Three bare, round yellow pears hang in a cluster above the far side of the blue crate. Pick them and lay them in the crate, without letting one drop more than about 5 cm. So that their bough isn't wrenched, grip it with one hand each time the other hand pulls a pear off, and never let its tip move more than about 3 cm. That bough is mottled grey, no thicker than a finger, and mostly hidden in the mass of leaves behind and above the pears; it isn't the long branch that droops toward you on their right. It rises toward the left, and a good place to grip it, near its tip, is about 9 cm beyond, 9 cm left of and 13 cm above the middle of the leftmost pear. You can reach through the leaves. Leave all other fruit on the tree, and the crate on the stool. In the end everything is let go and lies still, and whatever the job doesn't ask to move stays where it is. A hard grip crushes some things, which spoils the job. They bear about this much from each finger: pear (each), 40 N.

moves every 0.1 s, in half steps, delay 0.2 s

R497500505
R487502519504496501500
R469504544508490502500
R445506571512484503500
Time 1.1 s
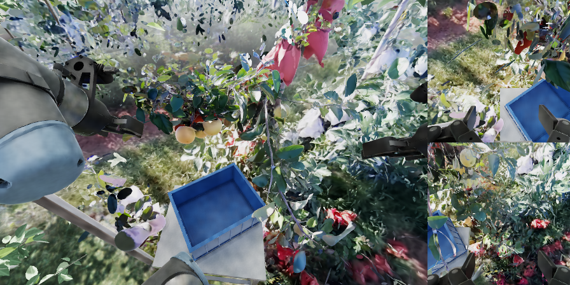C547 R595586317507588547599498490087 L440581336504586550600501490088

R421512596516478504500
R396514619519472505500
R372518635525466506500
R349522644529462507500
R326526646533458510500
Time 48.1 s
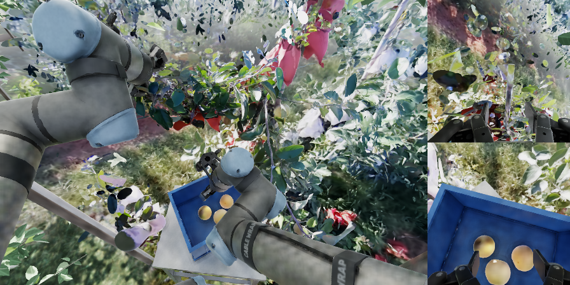C547 R493664341476593527574500567077 L456565380506562578564437545055

R507480504502506500500
R503490503
R501494502
hold
hold
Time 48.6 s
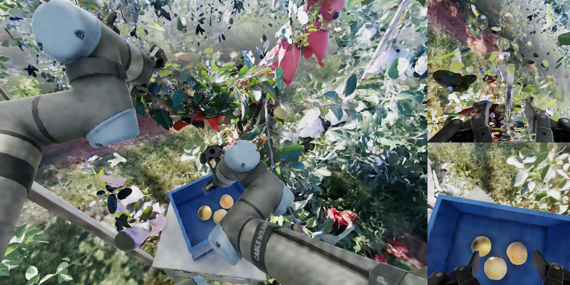C547 R496657342477593529579500562077 L456565380506562578564437545055

hold
hold
hold
hold
hold
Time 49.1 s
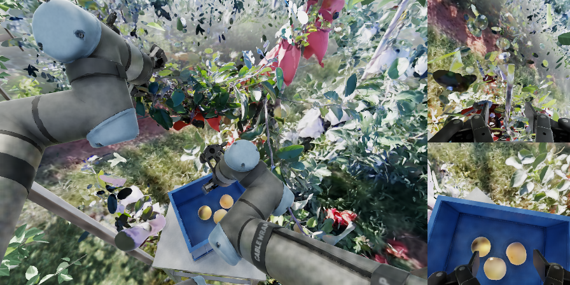C547 R496657342477593530579499561077 L456565380506562578564437545055

hold
hold
hold
hold
hold
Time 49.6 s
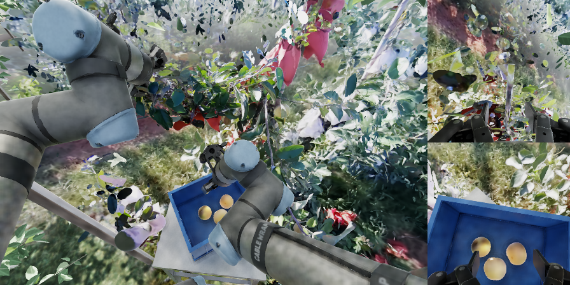C547 R496657342477593530579499561077 L456565380506562578564437545055

hold
hold
hold
hold
hold
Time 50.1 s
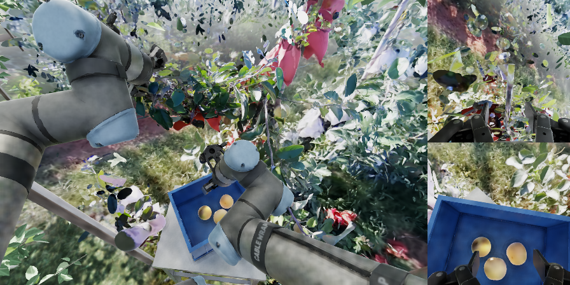C547 R496657342477593530579500562077 L456565380506562578564437545055

done
